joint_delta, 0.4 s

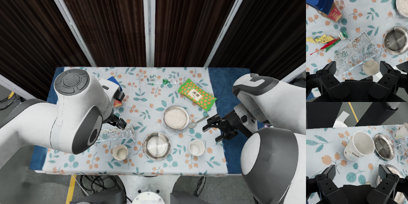R joints 0 21 -24 -131 33 104 104, 361 -307 96, -37 63 -68, 39 78 50, 83. L joints -2 -26 -18 -153 -9 130 -33, 371 122 247, 4 -1 -100, -40 -92 -1, 85. Camera 186 -40 880, 39 0 -92, 2 -100 1

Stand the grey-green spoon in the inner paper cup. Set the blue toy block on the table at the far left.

R528464554508378634140458 L527713541731580454699501
